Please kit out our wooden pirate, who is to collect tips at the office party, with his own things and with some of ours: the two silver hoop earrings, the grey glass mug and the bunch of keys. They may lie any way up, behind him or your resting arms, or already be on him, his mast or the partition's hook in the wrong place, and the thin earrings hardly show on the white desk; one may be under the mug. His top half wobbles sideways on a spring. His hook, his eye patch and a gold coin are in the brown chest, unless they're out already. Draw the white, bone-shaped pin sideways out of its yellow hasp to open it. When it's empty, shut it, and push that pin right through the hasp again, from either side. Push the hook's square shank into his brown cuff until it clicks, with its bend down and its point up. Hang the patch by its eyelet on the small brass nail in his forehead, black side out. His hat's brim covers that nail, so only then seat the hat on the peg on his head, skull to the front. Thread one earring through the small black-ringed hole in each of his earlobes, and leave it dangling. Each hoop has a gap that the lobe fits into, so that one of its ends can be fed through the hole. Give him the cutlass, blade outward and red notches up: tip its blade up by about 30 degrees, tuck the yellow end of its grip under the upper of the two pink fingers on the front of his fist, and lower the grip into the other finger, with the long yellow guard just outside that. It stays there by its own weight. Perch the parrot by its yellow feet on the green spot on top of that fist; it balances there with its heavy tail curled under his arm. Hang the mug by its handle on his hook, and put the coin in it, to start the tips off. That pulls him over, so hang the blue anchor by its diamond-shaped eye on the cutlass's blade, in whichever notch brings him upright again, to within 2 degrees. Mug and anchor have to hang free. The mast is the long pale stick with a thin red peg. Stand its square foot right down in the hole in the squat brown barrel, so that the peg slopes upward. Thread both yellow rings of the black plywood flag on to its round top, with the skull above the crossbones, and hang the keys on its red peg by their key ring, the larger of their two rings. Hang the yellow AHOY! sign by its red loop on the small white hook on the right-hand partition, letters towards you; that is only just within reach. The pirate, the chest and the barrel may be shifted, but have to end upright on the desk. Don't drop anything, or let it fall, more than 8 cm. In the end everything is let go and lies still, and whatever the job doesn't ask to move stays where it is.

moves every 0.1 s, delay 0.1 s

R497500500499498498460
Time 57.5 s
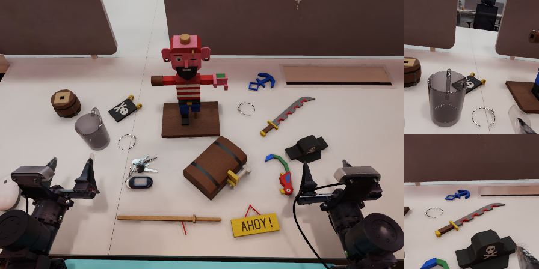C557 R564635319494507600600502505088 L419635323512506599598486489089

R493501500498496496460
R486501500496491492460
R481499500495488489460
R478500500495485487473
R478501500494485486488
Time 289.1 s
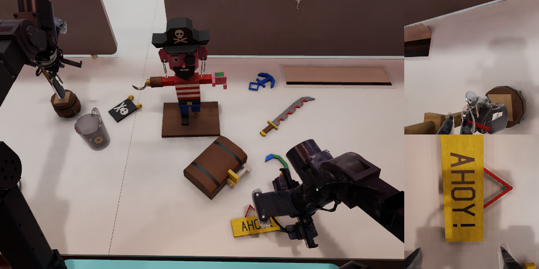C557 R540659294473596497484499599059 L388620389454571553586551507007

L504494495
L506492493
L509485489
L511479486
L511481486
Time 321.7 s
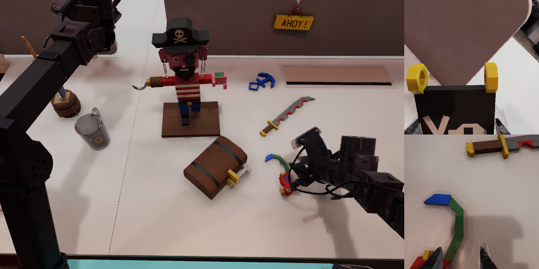C557 R557661332465573559584497554028 L422604409462538584568449553056

R498503498 L487475493519486489490
R498502499 L486475492519487489490
R499501499 L485476491519487489490
L484477491519487489490
L482479490519486489490
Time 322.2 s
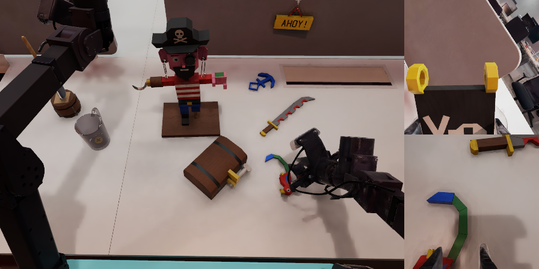C557 R556661331464573558584498555028 L418597406452524584547426548056

L480480489519486489490
L479482488519487490490
L477483488520487490490
L475485488520486490490
L475486488520486490490
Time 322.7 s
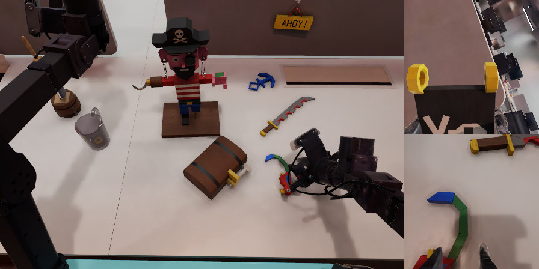C557 R556662331464573558584498555028 L411591402440511579527409533056

L473489487519487491490
L473491487518488492490
L480492490514491494490
L484494492511492496490
L486496493510493496490
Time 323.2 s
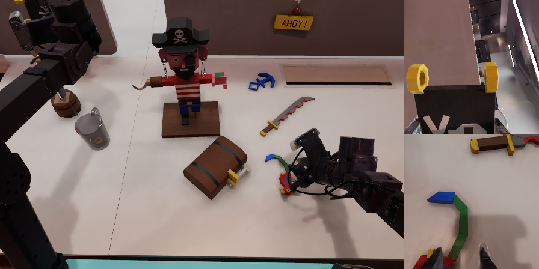C557 R556662331464573558584498555028 L401589398428502569511402514056

L486498493509494497490
L487499494508494497490
L489498495507495498490
L492498496505496499490
L492501497504497499490
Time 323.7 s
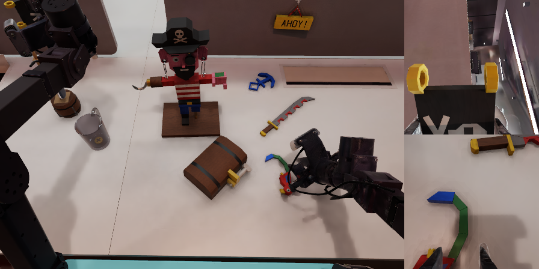C557 R556662331464573558584498555028 L396589396423498564506400504056

L492502497504496499490
L490502496504496498490
L492501497503496499490
L495501498502497499490
L498501498
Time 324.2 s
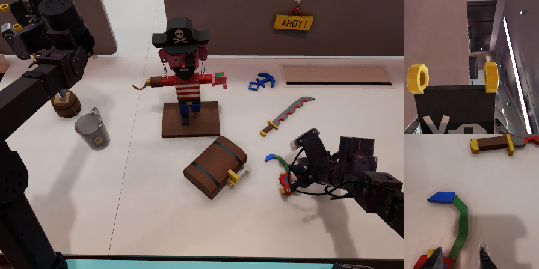C557 R556662331464573558584498555028 L394590395421497562505400501056

L498500498
L498500498
L498500499
hold
hold
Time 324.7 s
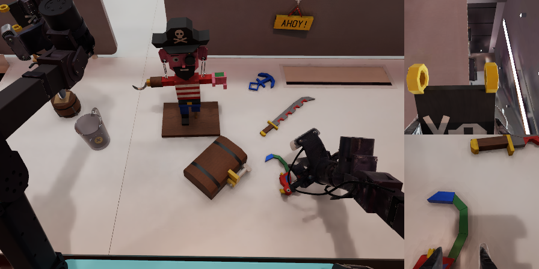C557 R556662331464573558584498555028 L393590395421497561504400500056

hold
hold
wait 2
L500503500
L500506500
L500505500
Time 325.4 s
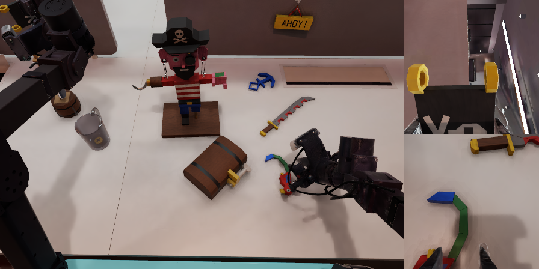C557 R556662331464573558584498555028 L393590395420496560504400499056

L500506500
L500507500
L500507500
L500504500
hold
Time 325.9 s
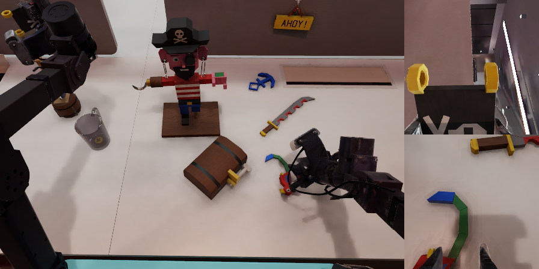C557 R556662331464573558584498555028 L393593395420496560504400499056

hold
hold
L501502500
L501504499
L501506499
L501507499
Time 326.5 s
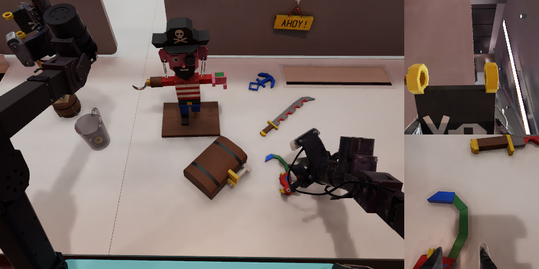C557 R556662331464573558584498555028 L393594395420496560504400500056

L501507500
L500508500
L500512501
L500516501
L500518501
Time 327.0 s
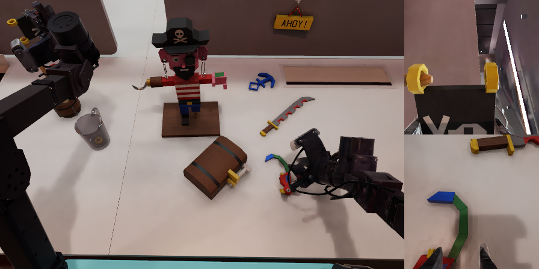C557 R556662331464573558584498555028 L393600395420497560504400500056

L500517500
L500510500
L500508501
L500509501
L501508501
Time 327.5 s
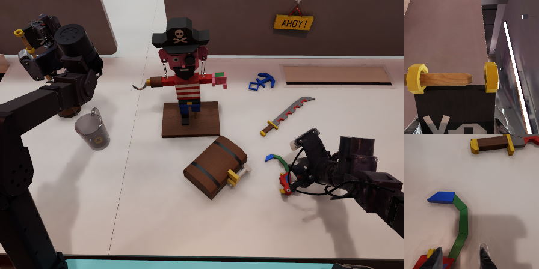C557 R556662331464573558584498555028 L393605395420496560504400500056

L501507501
L500506500
L500508501
L500508501
L501508501
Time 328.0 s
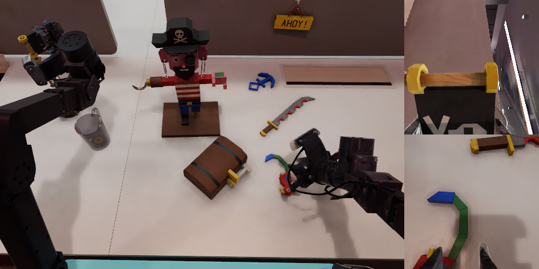C557 R556662331464573558584498555028 L393609395420496560504400500056

L501506501
L501503501
hold
hold
hold
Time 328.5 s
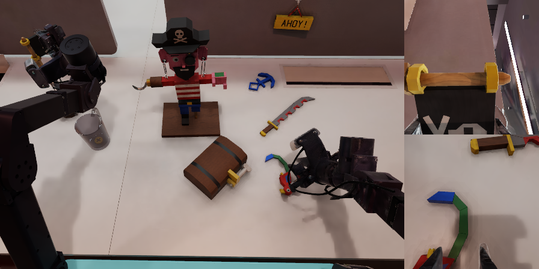C557 R556662331464573558584498555028 L393611395420496560504400500056

L501500501500501500514
L501500501500501500514
L500500500500501500512
hold
hold
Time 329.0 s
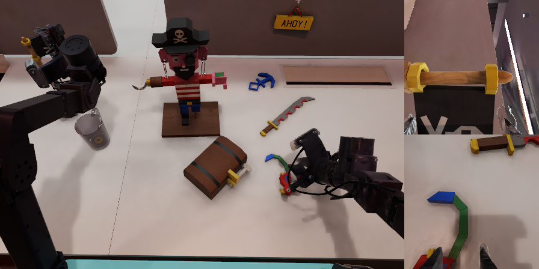C557 R556662331464573558584498555028 L393612395421497561504400500069

hold
hold
L505499496
L509499493
L513499490
L513499490
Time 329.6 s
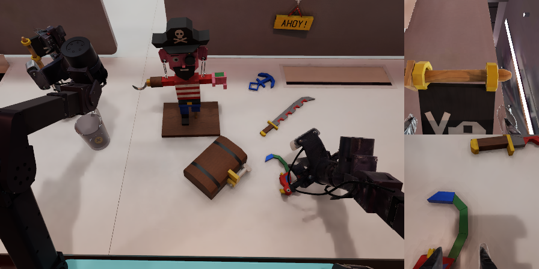C557 R556662331464573558584498555028 L395612393421497561504400500069

L511500491
L508500492
L506500493
L505499494
L505499494
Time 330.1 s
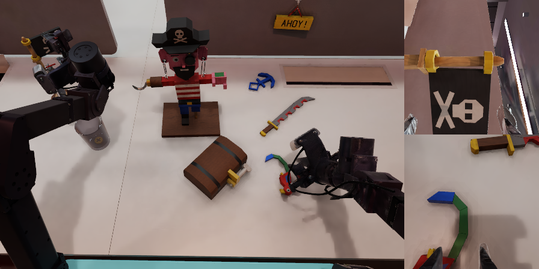C557 R556662331464573558584498555028 L399612390421496561504400499069

L506500494
L507500494
L504500495
L501499497
hold
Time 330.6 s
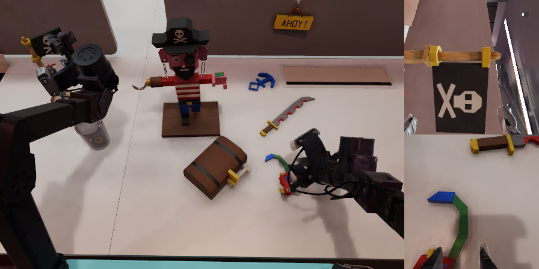C557 R556662331464573558584498555028 L401612389421496561504400499069

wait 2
R497506504
R495511509
R493516514
R492517518501501500500
R494514515
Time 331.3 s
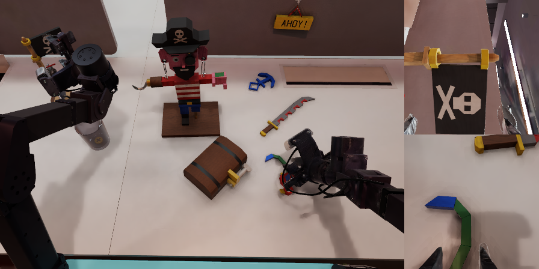C557 R553668334463574556583499556028 L401611388420496560504400500069

R496509512
R498506510
R499505508
R500502506
R501499504
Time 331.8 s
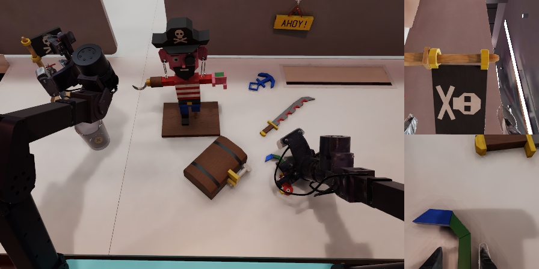C557 R551671338463573557583499556028 L401611388420496560505400500069

R502499502
R502499502
R501499502
R501500502
R501499502500501500472
R501499502500500500472
R501500501500500500485
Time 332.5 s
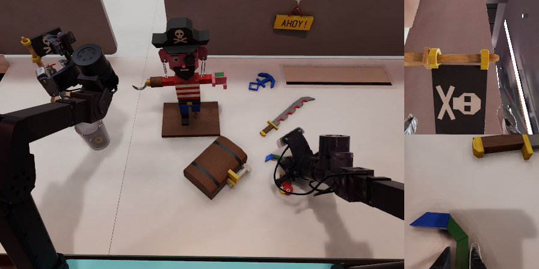C557 R552671338463573558584499555012 L401611388420496560505400500069

R500501499500500500491
R500501499500500500491
R500501500500500500491
R500494500
R500488500
R500478500
R500472500
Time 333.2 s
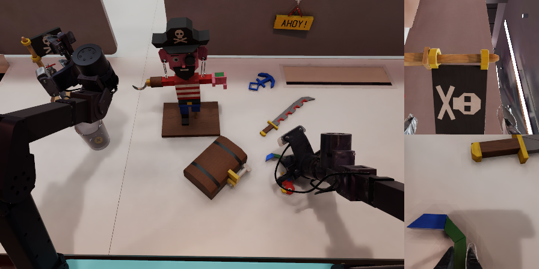C557 R552668338463573558584499555009 L401611388420496560505400500069

R500477498
R500484498
R500493498
R500496499
R500498499
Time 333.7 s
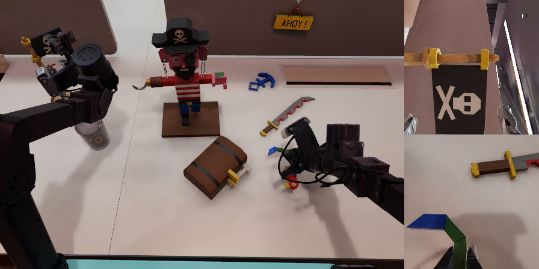C557 R552660338464573557584499555009 L401611388420496560505400500069

R500498500
hold
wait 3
R495495500499497499491 L504500498498501502460
R491492498497495498491 L507500495495502504460
R482485494495490497491 L514499491492504507471
